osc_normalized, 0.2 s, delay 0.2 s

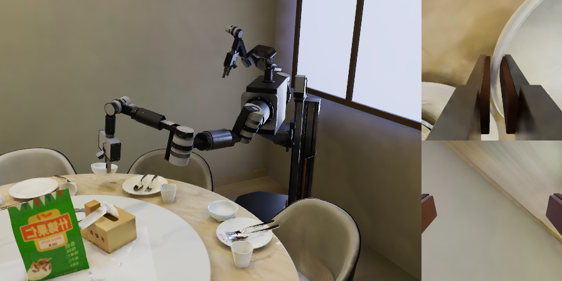R 449 -440 309, 32 0 -95, 1 100 0, 74. L 614 788 99, 17 -4 -98, 79 -59 16, 6. Base. Head 46 34. Camera -360 2206 843, 31 -89 -34, -94 -33 0

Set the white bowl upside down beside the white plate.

[0.000, 0.000, 0.000, 0.000, 0.000, 0.000, -1.00, -0.014, 0.028, -0.153, -0.035, -0.024, 0.030, 1.00, 0.000, 0.000, 0.004, 0.000, 0.000]
